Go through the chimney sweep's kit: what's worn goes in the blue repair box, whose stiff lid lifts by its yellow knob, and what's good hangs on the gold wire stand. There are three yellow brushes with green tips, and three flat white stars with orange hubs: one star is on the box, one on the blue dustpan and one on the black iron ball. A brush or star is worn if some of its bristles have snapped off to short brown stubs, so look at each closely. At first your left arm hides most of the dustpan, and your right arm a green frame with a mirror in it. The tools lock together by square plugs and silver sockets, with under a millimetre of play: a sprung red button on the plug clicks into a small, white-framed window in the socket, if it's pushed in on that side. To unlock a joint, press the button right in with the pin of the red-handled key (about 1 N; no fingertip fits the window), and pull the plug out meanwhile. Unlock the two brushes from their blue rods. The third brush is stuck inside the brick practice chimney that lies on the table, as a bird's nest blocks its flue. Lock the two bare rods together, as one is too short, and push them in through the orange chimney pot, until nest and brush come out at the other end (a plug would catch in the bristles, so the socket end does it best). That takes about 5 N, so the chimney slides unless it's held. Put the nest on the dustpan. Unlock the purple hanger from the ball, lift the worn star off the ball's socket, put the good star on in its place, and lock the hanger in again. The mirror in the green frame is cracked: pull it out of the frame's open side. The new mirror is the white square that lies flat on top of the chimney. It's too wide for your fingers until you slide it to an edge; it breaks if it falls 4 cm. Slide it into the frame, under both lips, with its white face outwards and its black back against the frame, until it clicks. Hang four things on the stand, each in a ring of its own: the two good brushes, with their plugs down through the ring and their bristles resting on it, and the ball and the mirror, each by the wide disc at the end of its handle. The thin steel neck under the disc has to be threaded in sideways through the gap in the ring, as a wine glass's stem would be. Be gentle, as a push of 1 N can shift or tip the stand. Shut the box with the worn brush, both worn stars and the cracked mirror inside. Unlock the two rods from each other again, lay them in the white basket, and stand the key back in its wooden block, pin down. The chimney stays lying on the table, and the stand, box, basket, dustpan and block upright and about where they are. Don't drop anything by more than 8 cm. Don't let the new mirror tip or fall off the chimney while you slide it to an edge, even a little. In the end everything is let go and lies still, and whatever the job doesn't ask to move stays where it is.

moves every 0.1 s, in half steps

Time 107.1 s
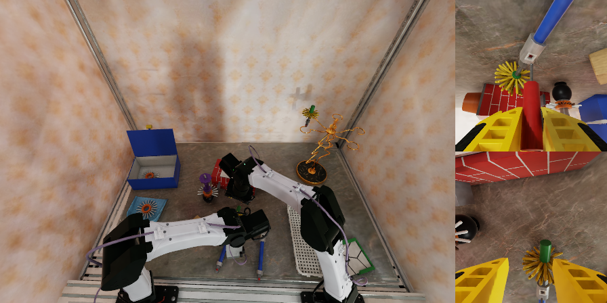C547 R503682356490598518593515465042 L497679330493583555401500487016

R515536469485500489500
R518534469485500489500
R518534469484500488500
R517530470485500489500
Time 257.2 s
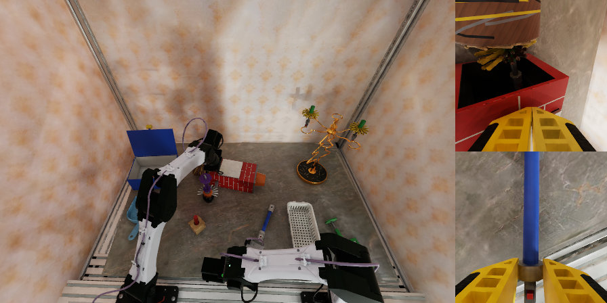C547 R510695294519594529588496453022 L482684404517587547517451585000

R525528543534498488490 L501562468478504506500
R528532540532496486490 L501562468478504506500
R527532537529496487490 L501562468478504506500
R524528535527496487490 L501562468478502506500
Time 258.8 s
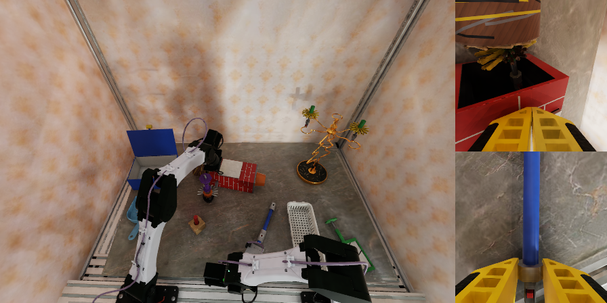C547 R512704297522591536588498452022 L482684404517587547517451585000

R512494521516496492490 L501562468478504506500
R512494521516496492490 L501562468478504506500
R512494521516496492515 L501562468478502506500
R512494521516496492515 L502562467478502506500
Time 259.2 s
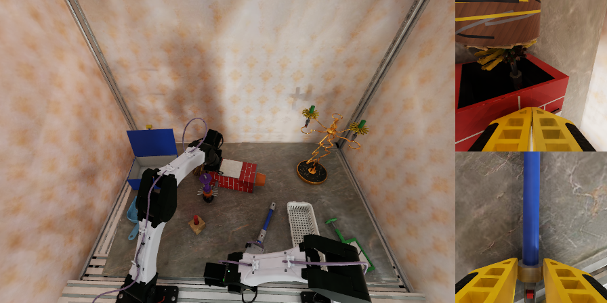C547 R513704297522591536588497452029 L482684404517587547517451585000

R512494521515496493512 L501562468478504506500
R506488519515496496500 L501562468478504506500
R504488518512498497500 L501562468478504506500
R501488513508498499500 L502562467478504506500
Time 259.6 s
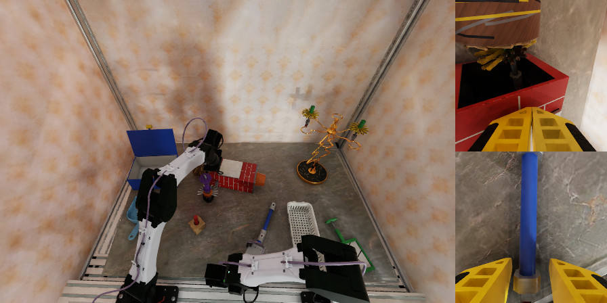C547 R514704298524589540588497453035 L482684404517587547517451585000

R499446509 L502530467485502504500
R499402504 L502498467492502501500
R499406502 L500474466496504499500
R500422500 L500454466500504497500
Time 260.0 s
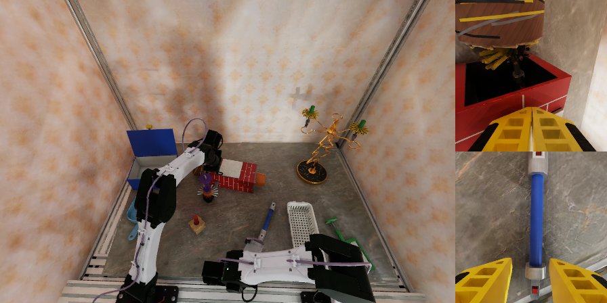C547 R512697300523588542589500453035 L482684402517587546517451586000

R511454498 L503440472504504495500
R515474496 L506438482506502495500
R508476496 L507426490510502493500
R504476498 L511418495516502492500
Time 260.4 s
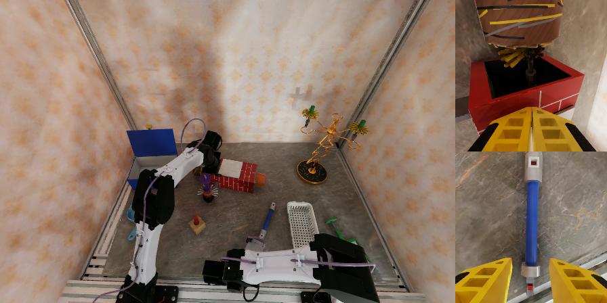C547 R514695299525587542588497453035 L480684399517589542518455587000

R501476498 L512410501519502491500
R498480499 L514406505520502490500
R498488499 L514406508520502490500
L514408508520502490500
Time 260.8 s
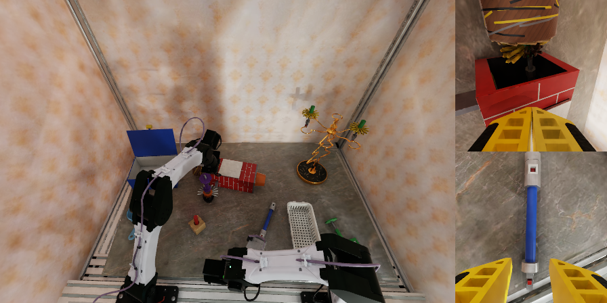C547 R514692299524587542589498454035 L480681398517589543518454587000

L514406508523502489500
R498504499 L515402511523502489500
R498504499 L515404511523502489500
R497504498 L515414511520502490500
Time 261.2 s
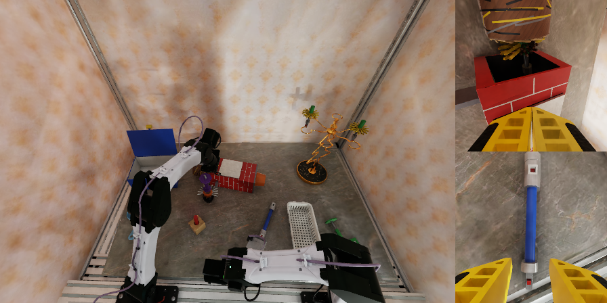C547 R514692299524587542589498454035 L480678398518588545518453586000

R497504498 L515422511520502490500
R498504499 L515422511520502490500
L515422511520502490500
R498504499 L515422511520502490500
R497504498 L515430511519502491500
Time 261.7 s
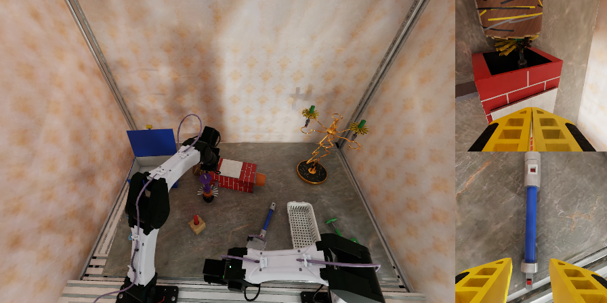C547 R514692299524587542589498454035 L481673397519586547517449585000

R498502499 L512450511515502493500
L509474514508500496500
L507490515
L505496514
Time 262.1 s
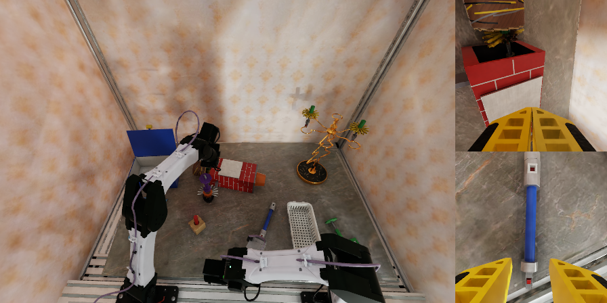C547 R514692299524588542589498454035 L482667398522583552516445582000

L502506507
L500514503
L500514503
L500514503
L500514503
L500514503
L500514503
L499512502
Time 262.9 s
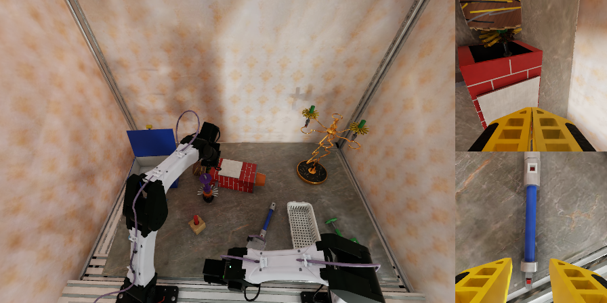C547 R514692299524588542589498454035 L482668399522583552516445582000

L500508500
hold
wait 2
R511498525495500506500 L498470496507500498500
R523496549489500512500 L498440493514500495500
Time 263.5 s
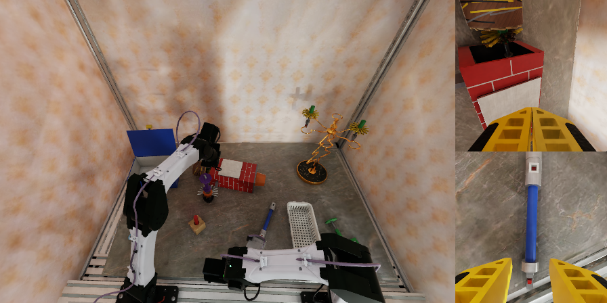C547 R514692301523589540589498454035 L482668399522583552516445582000

R535492568485500517500 L494416491518500493500
R541488572485496521500 L493408482518508499514
R535490570483492523500 L490404476519516504506
R530494564483490520500 L491414471517522510500
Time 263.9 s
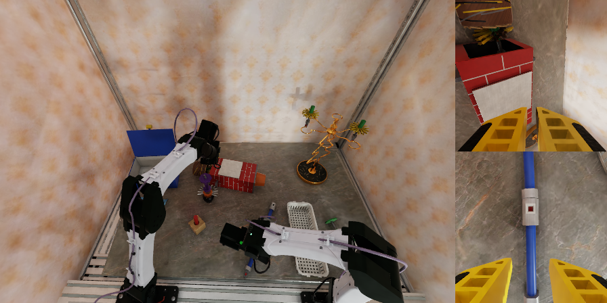C547 R522690314516593533587502450035 L482662399523580555517440578006

R527496564482488521500 L489428467514528518500
R527496564482486521500 L488440462512532524500
R528496560483488523500 L488444459511534525500
R526492563484488525505 L486442455510534527505
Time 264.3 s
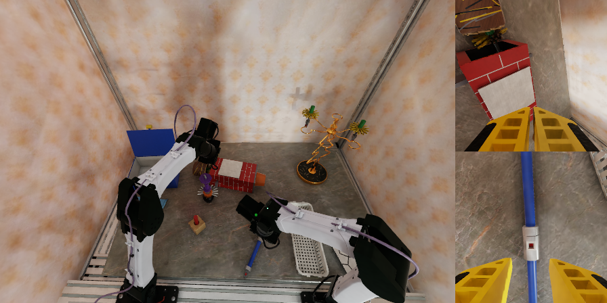C547 R529689325508597523586505449036 L482659397524580555532440573003

R522490565483486527505 L484440454512536528505
R516484566484486528500 L483440455510534527500
R510480574486488529500 L481440454512536528500
R512486575484486528500 L480442456512536528500
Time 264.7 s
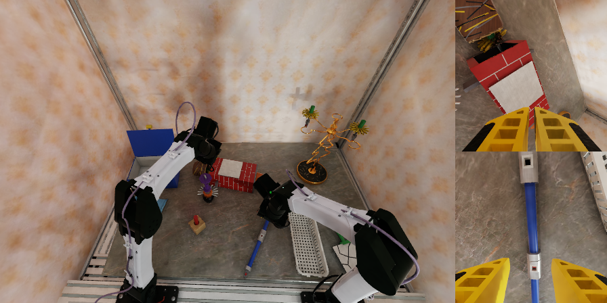C547 R535686338496599516585512449040 L482656393524581553549442565005

R516496566482488524500 L480444456512534528500
R514524542475488517500 L478442452512538531505
R506548519469486509500 L478440449513542537505
R497546500472488504500 L474436447513546539500
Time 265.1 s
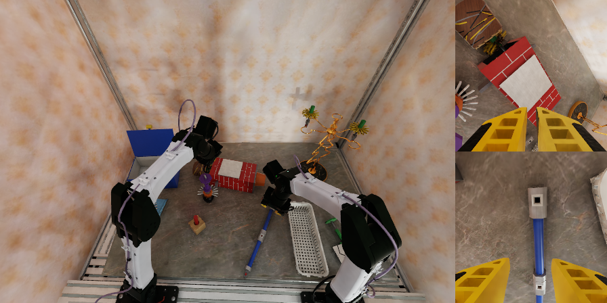C547 R538690347490599507586513451040 L482653389524583551566448554009

R495528489480492503500 L473434446515548541500
R497504488489496505500 L468438445514548542500
R498496493494498505500 L467440444514548542500
R496496495495500504500 L468442445514548542505
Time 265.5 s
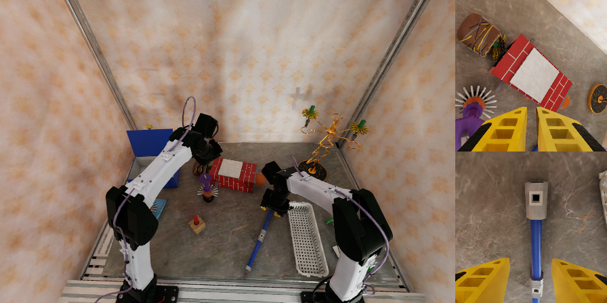C547 R538692346489599502587511453040 L481649384522584550584458534010

R499498494 L468442445513548544505
R501498496 L467442444511550543500
L467442444511550543500
L464446441511550543500
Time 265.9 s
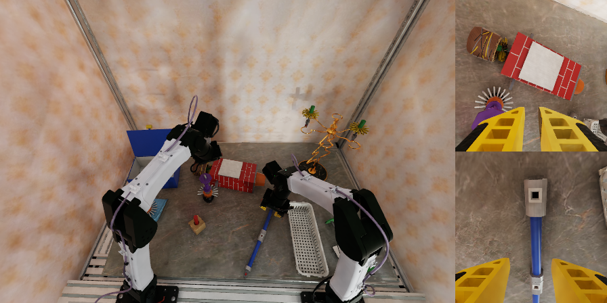C547 R538692346488599501587511452040 L480645380520586548595471512013

L464446441511550543500
L464446441512550541505
L465444442512550541505
L464444441511550540505
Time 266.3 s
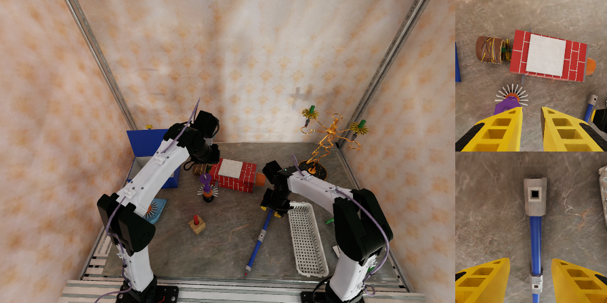C547 R538692346488599500587511452040 L479641374517587546598487488018

L465444442511550540500
L462450443509550541500
L462456443509550541500
L462470440509552541500
